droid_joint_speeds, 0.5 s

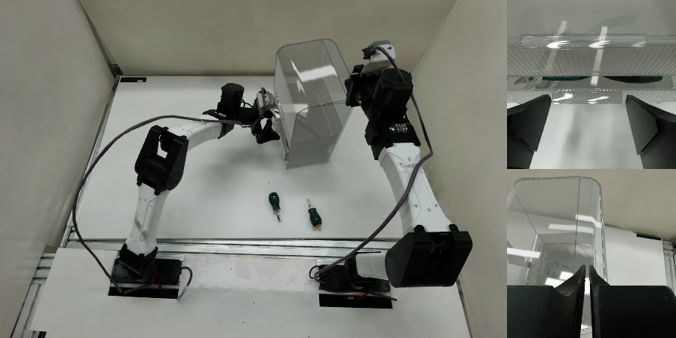R joints 3 79 73 -4 -9 -2, 448 -254 344, 96 20 -17, 21 -98 1, 4. L joints -27 135 100 6 49 21, 482 -69 101, 19 -93 -32, -98 -20 1, 87. Camera -130 -24 913, 47 2 -88, 3 -100 -1

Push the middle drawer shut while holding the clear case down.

[0.00, 0.00, -0.01, 0.00, 0.00, 0.00, 0.96, -0.03, 0.06, 0.10, -0.03, -0.03, -0.02, 0.00]
